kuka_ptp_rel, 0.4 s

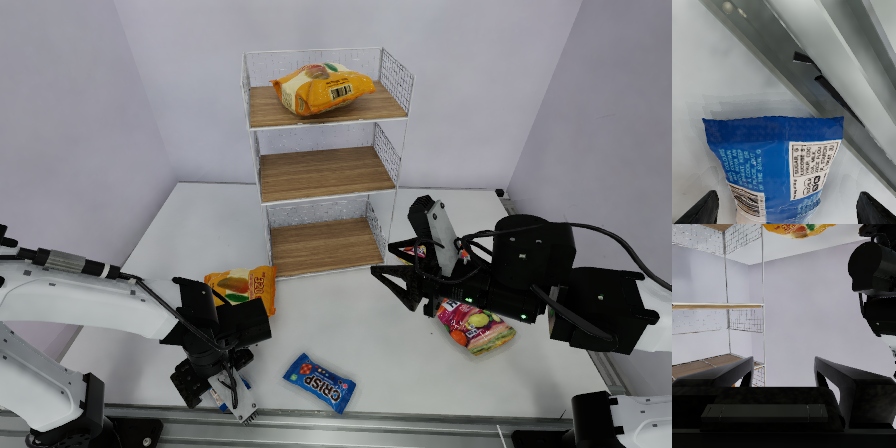R joints 68 59 47 -1 10 3, 165 -66 307, 51 83 -23, -85 53 3, 54. L joints -64 85 41 -49 -7 69, 106 228 27, 9 11 -99, -72 69 2, 79. Camera -165 7 668, 75 1 -66, 2 -100 1

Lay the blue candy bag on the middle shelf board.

R: GRIP(54.5)
L: PTP_REL {A1 0.07, A2 1.24, A3 -1.26, A4 2.53, A5 0.00, A6 0.07}
L: GRIP(80.0)
